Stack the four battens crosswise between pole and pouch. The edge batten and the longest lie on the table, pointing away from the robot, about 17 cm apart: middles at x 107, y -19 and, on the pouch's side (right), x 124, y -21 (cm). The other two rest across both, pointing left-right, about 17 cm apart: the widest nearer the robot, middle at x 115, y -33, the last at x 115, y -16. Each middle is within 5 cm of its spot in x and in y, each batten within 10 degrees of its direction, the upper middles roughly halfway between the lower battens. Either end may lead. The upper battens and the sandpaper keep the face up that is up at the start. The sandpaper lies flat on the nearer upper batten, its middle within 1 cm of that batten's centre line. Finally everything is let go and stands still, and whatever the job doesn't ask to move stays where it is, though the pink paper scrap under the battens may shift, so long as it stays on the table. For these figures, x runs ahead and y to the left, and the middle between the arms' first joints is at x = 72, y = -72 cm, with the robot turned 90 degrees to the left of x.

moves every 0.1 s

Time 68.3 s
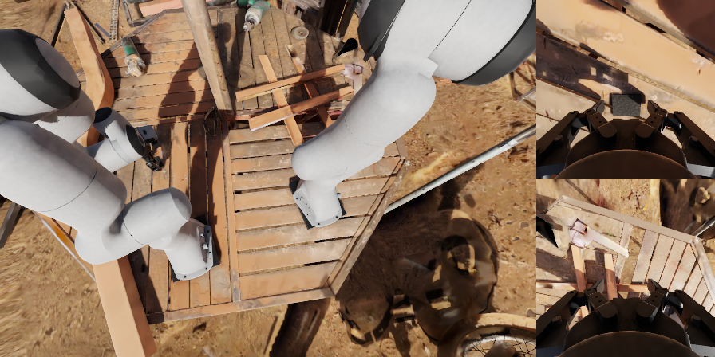C569 R608650429499600500534500406085e563547326 L377713354500600499553499415085e405554306

hold
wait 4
L501500498
L501500498
L501500498500499500460
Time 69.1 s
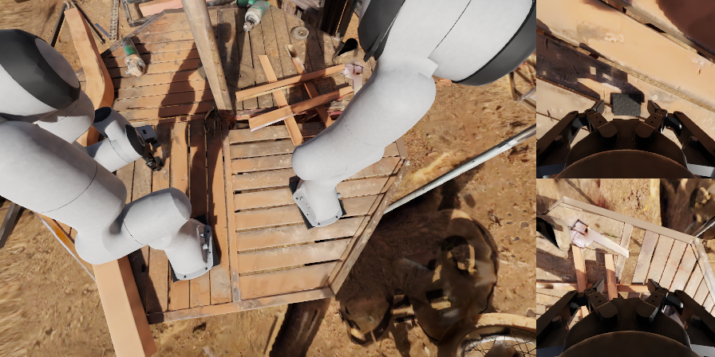C569 R608650429499600500534501406085e563547326 L377713354500600500553500415084e405554306

L501500498500499500460
L501500498500500500460
L501500499500500500460
L500500500500500500460
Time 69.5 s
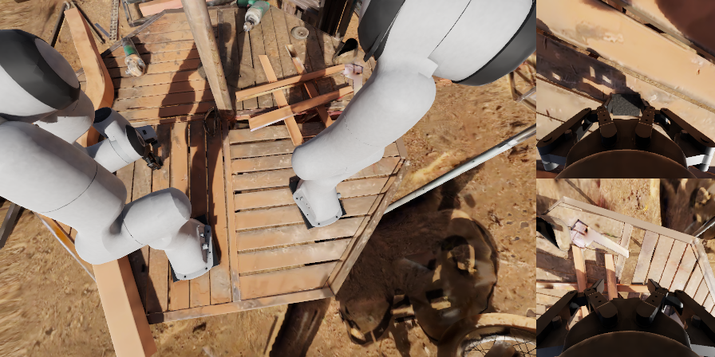C569 R608650429499600500534501406085e563547326 L377712354500600500553500415054e406554306

L500501500500500500460
L500487500500500500460
L500473500500500500460
L500465500
